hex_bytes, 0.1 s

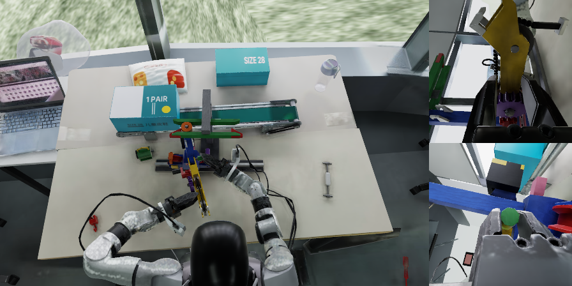R -56 952 419, -84 -18 50, -7 97 24, 16. L -76 942 278, 88 3 48, 0 100 -6, 24. Camera 1063, -1 90 45, 100 2 0

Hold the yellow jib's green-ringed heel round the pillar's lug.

800800800800800800FFF800800800800800800FFF
